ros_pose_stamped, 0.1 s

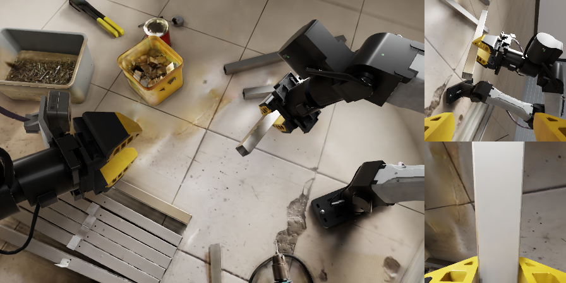R 215 -245 162, 27 29 -92, -84 -40 -38, 22. L 177 30 323, 23 -91 -35, 7 -34 94, 56. Camera 0 -12 683, 36 -17 -92, -36 -93 3
right_pose: {position: {x: 0.2145, y: -0.2452, z: 0.1617}, orientation: {x: -0.836, y: 0.510, z: -0.042, w: 0.199}}
right_gripper: {position: 0.0224}
left_pose: {position: {x: 0.1774, y: 0.0300, z: 0.3229}, orientation: {x: 0.816, y: 0.094, z: 0.073, w: 0.566}}
left_gripper: {position: 0.0564}

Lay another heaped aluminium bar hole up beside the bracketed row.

right_pose: {position: {x: 0.1754, y: -0.1912, z: 0.1991}, orientation: {x: -0.881, y: 0.335, z: -0.015, w: 0.334}}
right_gripper: {position: 0.0000}
left_pose: {position: {x: 0.1703, y: 0.0324, z: 0.3179}, orientation: {x: 0.817, y: 0.083, z: 0.070, w: 0.566}}
left_gripper: {position: 0.0575}
